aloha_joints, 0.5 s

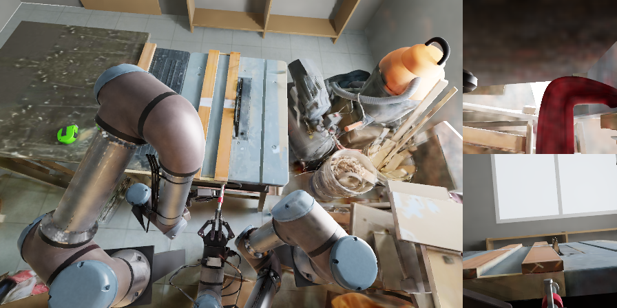R joints 36 -254 128 125 46 -354, 169 7 -19, 99 -17 0, -17 -98 -8, 10. L joints 47 -31 146 -115 -226 -90, 246 -1 -67, 3 -100 0, 2 0 100, 27. Camera 74 4 751, 39 -8 -92, -8 -100 5
[0.821, -0.536, 2.545, -2.007, -3.938, -1.573, 0.31, 0.625, -4.437, 2.240, 2.183, 0.796, -6.179, 0.11]

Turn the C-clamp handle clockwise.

[0.821, -0.537, 2.545, -2.007, -3.938, -1.573, 0.00, 0.623, -4.435, 2.241, 2.189, 0.799, -5.362, 0.00]
